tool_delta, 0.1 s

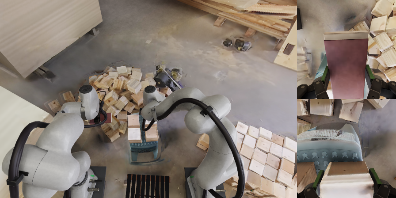R 31 1202 624, 1 100 -1, 100 -1 10, 91. L -310 1080 538, 0 100 0, -11 0 99, 71. Camera 1244, 2 84 54, 100 -2 0

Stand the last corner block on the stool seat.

R498500476500499499501 L497500500500500500460
